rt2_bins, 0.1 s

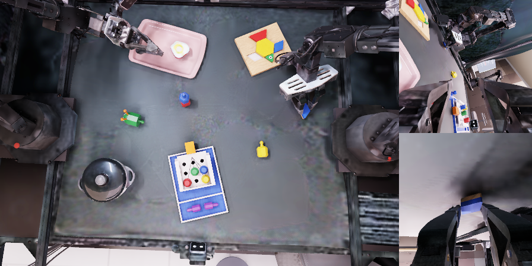R 87 -298 22, -46 -22 -86, 43 -90 0, 25. L 199 126 126, -34 -94 0, -31 12 94, 37. Camera -104 4 708, 15 1 -99, 4 -100 0

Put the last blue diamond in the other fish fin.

0 132 131 134 132 125 140 202 128 128 128 128 128 128 115
